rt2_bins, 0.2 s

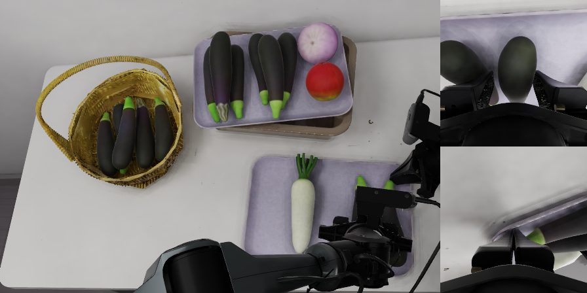R 322 -185 18, -5 61 -79, -90 31 30, 0. L 219 -111 30, 42 -12 -90, 18 98 -5, 51. Camera 0 3 863, 42 16 -89, 3 -99 -17

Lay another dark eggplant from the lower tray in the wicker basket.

0 128 128 128 128 128 128 255 128 128 128 128 128 128 122
